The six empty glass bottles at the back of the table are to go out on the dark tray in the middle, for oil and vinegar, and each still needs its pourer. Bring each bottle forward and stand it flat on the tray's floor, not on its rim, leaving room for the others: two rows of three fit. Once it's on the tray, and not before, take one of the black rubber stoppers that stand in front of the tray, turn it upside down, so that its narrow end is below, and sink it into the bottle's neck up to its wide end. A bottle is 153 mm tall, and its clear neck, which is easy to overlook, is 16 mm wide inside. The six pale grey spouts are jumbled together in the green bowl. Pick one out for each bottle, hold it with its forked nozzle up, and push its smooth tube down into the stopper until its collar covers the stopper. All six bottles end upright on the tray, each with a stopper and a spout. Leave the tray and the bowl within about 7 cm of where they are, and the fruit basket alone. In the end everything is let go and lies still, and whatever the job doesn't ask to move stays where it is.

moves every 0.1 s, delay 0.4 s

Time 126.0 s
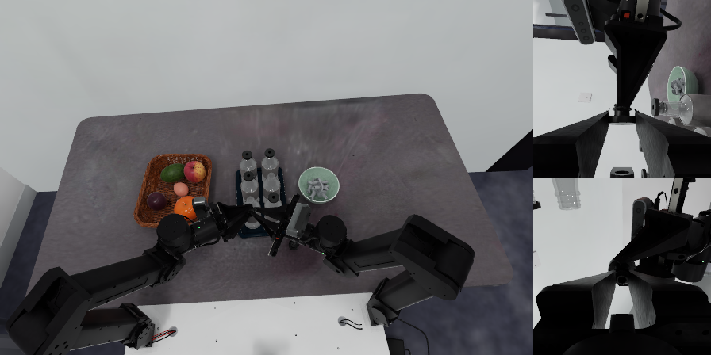C559 R488676328408488538462499408013 L488676329589500546503600494028

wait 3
R500499500500500500514
R500499500500500500513
R500500500500500500511
R500504500 L502496498
R500504500 L502494497501503498490
R500503500 L502495497501502498490
R500503500 L502496499
R511505496497502497500 L501498500
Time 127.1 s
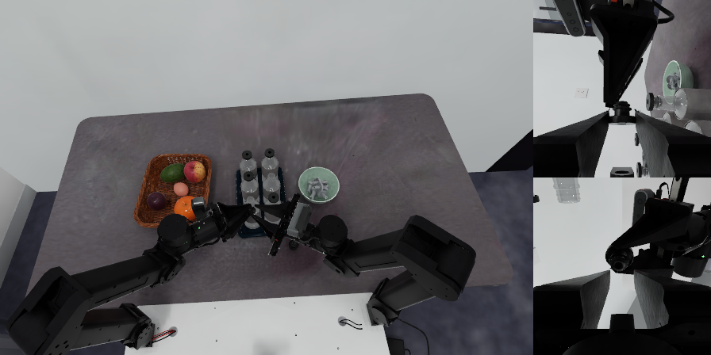C559 R489675328409486538461500408025 L488678330587502548501600493028

R522507491496503495500
R524513493492505489500 L500500502504500504490
R521520497488505485500 L500500504508500509490
R520527500485506481500 L500502505512499514490
R519530501484506480500 L500505506513499517490
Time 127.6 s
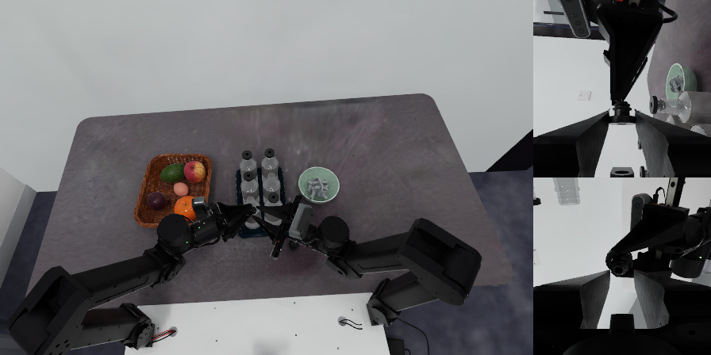C559 R491676326408488539461500408025 L488677329588500547503600494028

R518528501485506480500 L499507507514500518490
R518527501486506481500 L499507507514500518490
R519525501487506481500 L498506507514501518490
R519524501487505481500 L499506507515501518490
R519523501487505481500 L498506507515502518490
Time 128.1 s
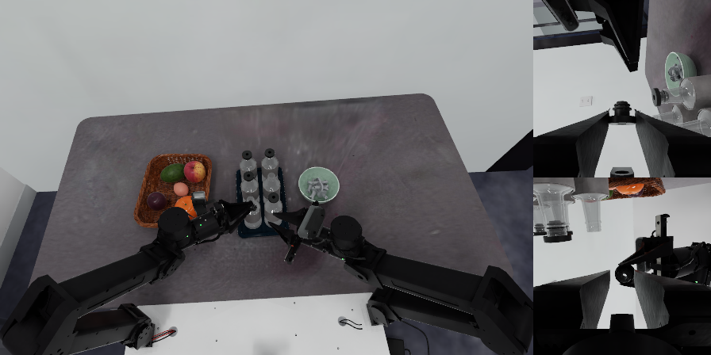C559 R501683325412516545454495411025 L488676331588508547487599508028

R519523501488505482500 L498506507514503518490
R519522501488505482500 L498505507514503518490
R518521501488505482500 L498505507514504518490
R518520501488504482500 L498506507513505519490
R519520501489504481500 L498505507513505519490
